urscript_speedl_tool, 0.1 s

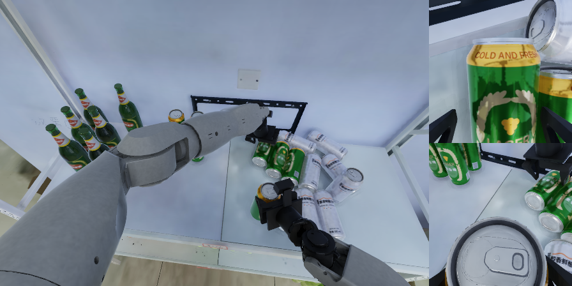R 163 598 266, -28 51 82, 95 1 32, 66. L 215 715 563, 33 94 10, 88 -26 -40, 80. Base. Head 8 52. Camera 767, 0 79 62, 100 0 0

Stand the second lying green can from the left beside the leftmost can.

speedl(in_tool([0.003, 0.002, 0.002, 0.00, 0.00, 0.00]), a=5) # right
rq_move(183) # right
speedl(in_tool([0.008, -0.006, 0.030, -0.04, 0.01, -0.02]), a=5) # left
rq_move(26) # left
set_base([0.000, 0.000, 0.00])
set_head([0.00, 0.00])
